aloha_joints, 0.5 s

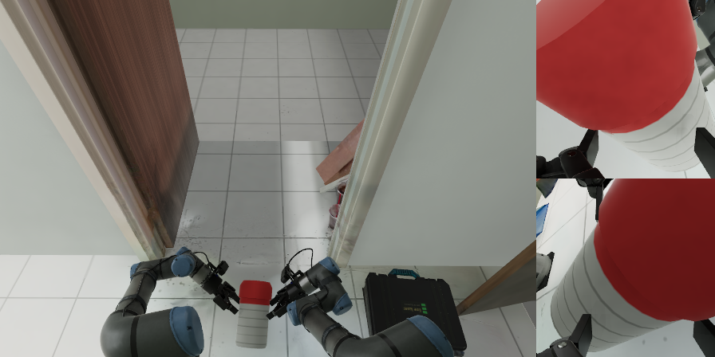R joints -65 -117 -112 -44 146 -47, 458 -2 102, -37 74 -56, 79 -6 -61, 83. L joints -76 -119 -98 -109 51 107, 465 119 103, -47 -77 -43, -73 6 69, 79. Camera 11 -19 1373, 67 3 -74, 5 -100 0
[-1.322, -2.084, -1.713, -1.895, 0.884, 1.864, 0.90, -1.139, -2.039, -1.950, -0.760, 2.552, -0.812, 0.95]

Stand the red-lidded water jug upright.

[-1.339, -2.047, -1.566, -2.070, 0.867, 1.853, 0.91, -1.158, -1.963, -1.825, -0.985, 2.554, -0.849, 0.94]
